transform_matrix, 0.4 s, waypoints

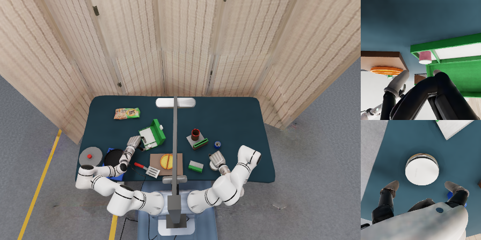R 264 -285 63, 14 -26 -96, 86 50 -1, 87, tips 13 76 141, 6 153 151, -8 78 94, -25 81 77, -43 76 77. L 412 205 58, 0 -79 -62, 100 1 -1, 41, tips 21 92 123, 45 126 143, 34 76 79, 51 74 70, 61 80 51. Camera -149 -3 1396, 49 -3 -87, -5 -100 1
right matrix: -0.483 0.865 0.139 0.264 0.826 0.503 -0.256 -0.285 -0.291 -0.009 -0.957 0.063; gripper: 0.087; thumb: 0.013 0.076 0.141; index: 0.006 0.153 0.151; middle: -0.008 0.078 0.094; ring: -0.025 0.081 0.077; little: -0.043 0.076 0.077
left matrix: -0.016 1.000 0.005 0.412 0.618 0.014 -0.786 0.205 -0.786 -0.010 -0.619 0.058; gripper: 0.041; thumb: 0.021 0.092 0.123; index: 0.045 0.126 0.143; middle: 0.034 0.076 0.079; ring: 0.051 0.074 0.070; little: 0.061 0.080 0.051

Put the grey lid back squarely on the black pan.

right matrix: -0.483 0.865 0.138 0.264 0.826 0.502 -0.255 -0.284 -0.290 -0.009 -0.957 0.062; gripper: 0.092; thumb: 0.013 0.077 0.140
left matrix: -0.135 0.988 0.070 0.390 0.773 0.149 -0.617 0.357 -0.620 -0.030 -0.784 0.075; gripper: 0.049; thumb: 0.021 0.091 0.123
